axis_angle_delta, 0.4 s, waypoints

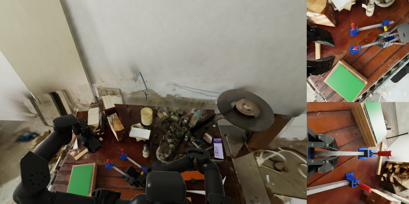R 260 247 88, 35 68 -65, 90 -43 4, 12. L 335 413 289, -1 -5 -100, -74 67 -3, 27. Camera -92 34 1226, 68 4 -74, 7 -100 1

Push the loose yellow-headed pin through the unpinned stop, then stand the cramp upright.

right position: -0.4 -1.2 -2.1; rotation: -0.50 0.53 -0.68 7.7; gripper: 0.0
left position: 0.0 0.0 0.0; rotation: -0.80 0.52 0.29 0.1; gripper: 2.8
